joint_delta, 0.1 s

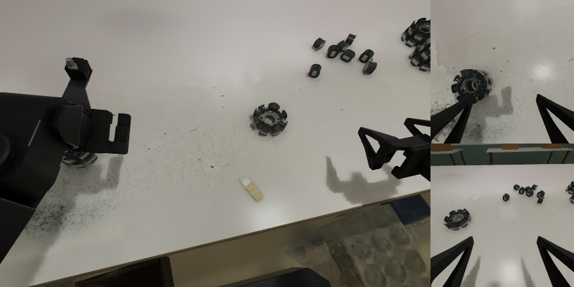R joints 2 5 -1 -112 -5 -1 42, 441 -226 112, 93 1 -38, 0 -100 0, 99. L joints 47 -44 -52 83 53 15 -66, 550 317 105, 45 1 -89, -23 -97 -12, 100. Camera 292 147 460, 47 -11 -88, -21 -98 1

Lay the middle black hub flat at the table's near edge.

L492466519485513495519501
